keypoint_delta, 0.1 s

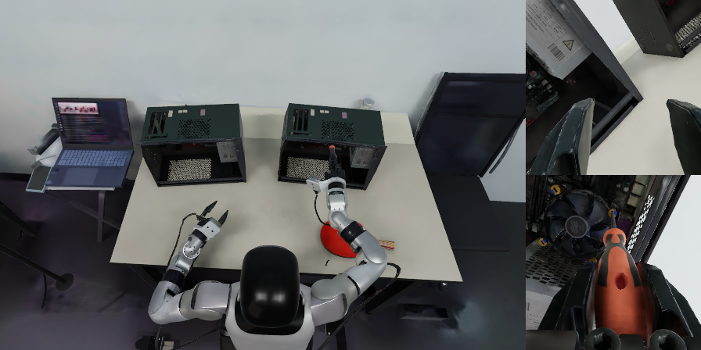R 243 803 621, 8 2 100, -31 -95 5, 22. L -135 923 500, 52 0 86, 70 57 -43, 45. Camera 1047, 1 82 57, 100 -1 0

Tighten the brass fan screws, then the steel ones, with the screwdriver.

R505500499486479501514520498 L500500500503503498497498502
